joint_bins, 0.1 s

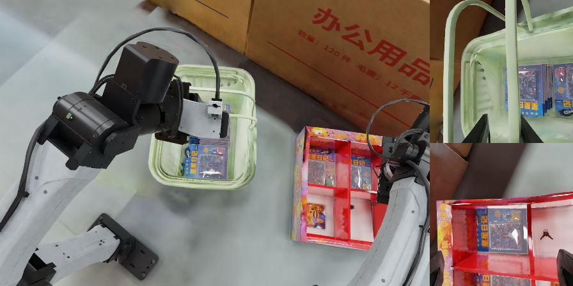R joints 2 121 124 -70 17 65, 490 -232 199, 38 -28 -88, -87 -43 -23, 89. L joints -1 73 87 -62 7 63, 328 171 307, 66 -14 -74, -71 -43 -55, 21. Camera 148 2 783, 28 20 -94, 58 -81 0

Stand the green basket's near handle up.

128 128 128 128 128 128 233 128 129 129 128 128 128 38
